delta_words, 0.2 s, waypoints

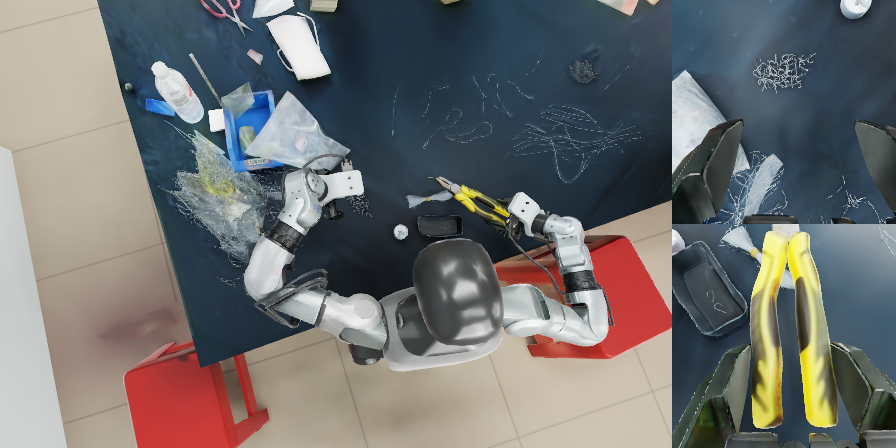R 395 973 194, -62 68 39, 55 2 84, 51. L 17 907 211, 42 90 6, 15 0 -99, 74. Camera 1041, 1 99 17, 100 -1 0

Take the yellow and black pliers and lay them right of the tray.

R right 34 down 1 near 12 cw 8 close 41 L right 0 open 1
